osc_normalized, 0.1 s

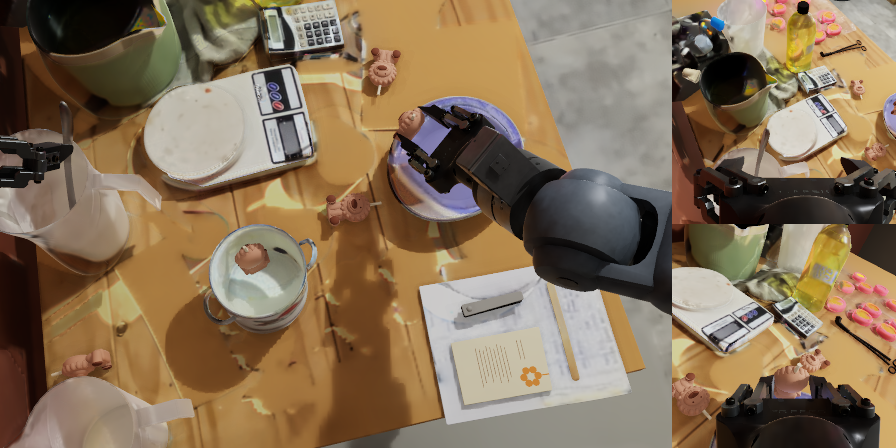R 539 -17 100, 66 48 -58, 71 -64 29, 37. L 418 332 324, 54 -15 -83, -26 -96 1, 103. Camera 141 -4 855, 34 9 -94, 2 -100 -9

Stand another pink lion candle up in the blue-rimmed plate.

[0.029, -0.063, -0.021, -0.020, 0.087, -0.136, 0.76, 0.000, 0.000, 0.000, 0.000, 0.000, 0.000, -1.00]
